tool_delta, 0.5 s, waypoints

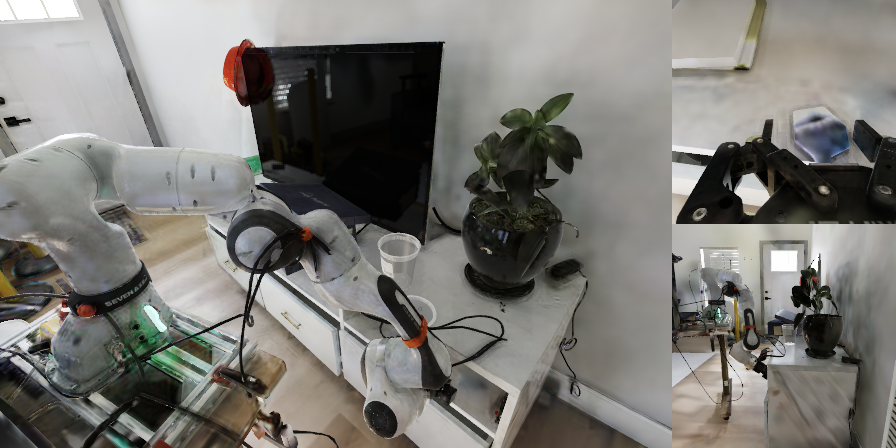R 201 846 555, 51 58 64, 77 2 -64, 79. Camera 1168, -4 52 85, 100 9 0

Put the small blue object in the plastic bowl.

R495507506498500500499
